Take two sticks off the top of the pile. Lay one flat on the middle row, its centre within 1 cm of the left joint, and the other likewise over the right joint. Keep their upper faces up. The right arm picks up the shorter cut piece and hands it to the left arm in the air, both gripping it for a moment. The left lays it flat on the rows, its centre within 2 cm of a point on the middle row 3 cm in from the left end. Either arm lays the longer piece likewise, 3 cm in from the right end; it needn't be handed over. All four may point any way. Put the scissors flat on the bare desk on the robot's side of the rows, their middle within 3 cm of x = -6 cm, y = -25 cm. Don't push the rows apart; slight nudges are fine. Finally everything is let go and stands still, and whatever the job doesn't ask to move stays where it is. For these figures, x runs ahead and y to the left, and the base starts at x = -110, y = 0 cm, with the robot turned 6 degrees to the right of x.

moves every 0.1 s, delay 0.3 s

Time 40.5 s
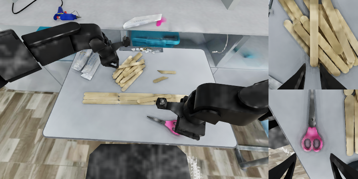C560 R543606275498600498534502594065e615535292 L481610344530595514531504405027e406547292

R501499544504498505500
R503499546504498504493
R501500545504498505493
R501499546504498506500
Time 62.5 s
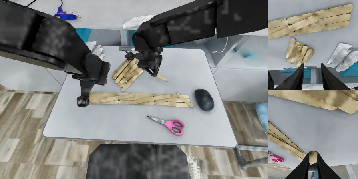C560 R524604326532593484545500589015e571515312 L473592312508592539402500520033e410507298

R493499501501517499500
R491500501501518500500
R491501499499515500500 L515500501
R492503499499512500500e492499501 L530500502
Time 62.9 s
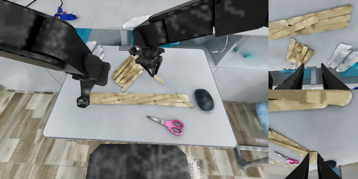C560 R523604325526593474569500572015e570514312 L473593312508592538402500520033e411507298

R493506497499512500500e491500501 L545499504
R496504499501506498500 L532498504e528501514
R496501501501507499500 L529498505e528496512
R495501500500510499500 L528496509
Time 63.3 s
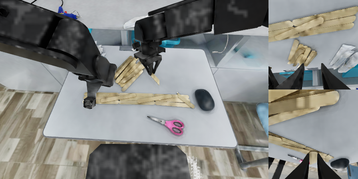C560 R520603325518593469584502554015e570514312 L479594312506593537402498520033e417509302

R493501500500511500500 L538497507
R493502500500508501500 L531497504e530495509
R494503499499508500500 L529499504e532489507
R496505497499510500500 L525497509
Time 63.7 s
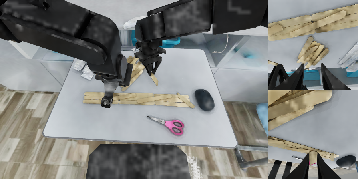C560 R520603325516593467591500542015e569514312 L491594312506593538402498520033e429510307

R495506498499510500500 L530498507
R495506496498508500500 L527499504
R497506498499504500500e502514500 L515499504e519487501
R496506497499506500500e504516500 L511502505e516486500
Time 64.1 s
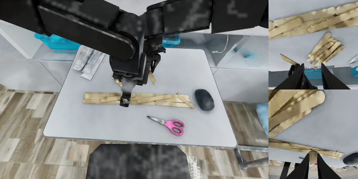C560 R518601326511594466596500529015e570515312 L503594313507592537402499520033e442509310

R497507497500508500500 L504502511502500502500
R499506497499508500500 L507505510
R499505498499507500500 L507505507
R498506497499505500500 L506505505
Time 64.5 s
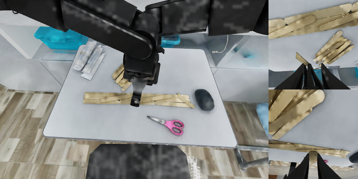C560 R517601325508594466598500520015e570518312 L510594314508593537402500520033e450506311

R499506496498505500500 L505506504
R498506496498512500500e507520499 L503506502
R496505498499518500500e510527498 L501506501e505501500
R494507497499519502500 L500505500e503500500
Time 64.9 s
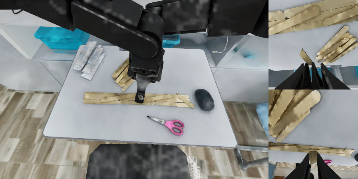C560 R516601325505594466599500513015e571519312 L512595317508592538402500520033e453506311

R495505498499519501500 L499503501
R497504498498512501500 L500501501
R498505498498504501500
R501506498
